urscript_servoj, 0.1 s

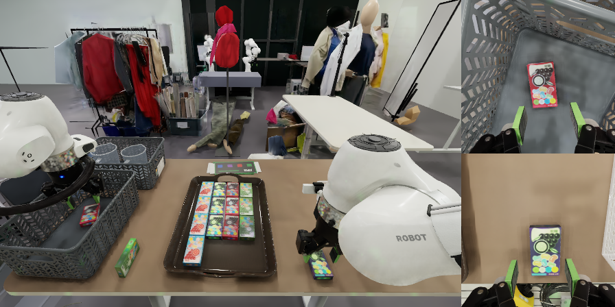R joints 24 -27 11 -166 3 145 32, 298 -224 44, 8 1 -100, 1 -100 0, 64. L joints -3 -17 8 -151 11 145 -25, 448 451 82, 15 7 -99, 38 -92 -1, 57. Camera -17 0 532, 86 0 -51, 1 -100 0
servoj([0.4187, -0.4736, 0.1861, -2.9015, 0.0546, 2.5310, 0.5601]) # right
rq_move(62) # right
servoj([-0.0477, -0.2955, 0.1332, -2.6411, 0.1918, 2.5236, -0.4449]) # left
rq_move(83) # left

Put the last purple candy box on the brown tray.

servoj([0.4025, -0.4101, 0.1949, -2.8998, 0.0367, 2.5944, 0.5678]) # right
rq_move(81) # left
